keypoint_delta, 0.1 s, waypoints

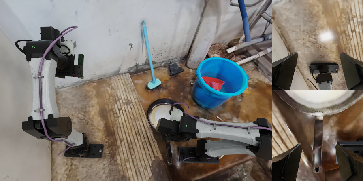R 203 797 233, 1 93 38, 100 1 -4, 67. L -287 559 447, 3 88 48, 100 -1 -4, 87. Camera 877, 2 84 55, 100 -2 0

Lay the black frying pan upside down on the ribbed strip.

R500507496510499507501497504
